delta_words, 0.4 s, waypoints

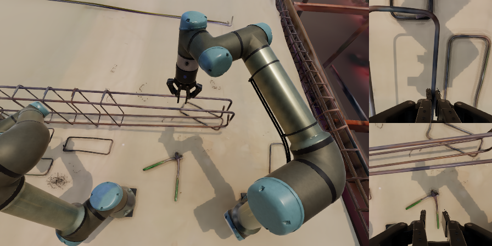R -5 597 457, -10 99 -12, 98 8 -16, 28. L -857 912 400, -16 99 0, -3 0 -100, 7. Camera 1030, 0 86 50, 100 -1 0

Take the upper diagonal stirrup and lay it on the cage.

R right 0 open 1 L left 25 down 79 away 1 tipaway 0 close 7
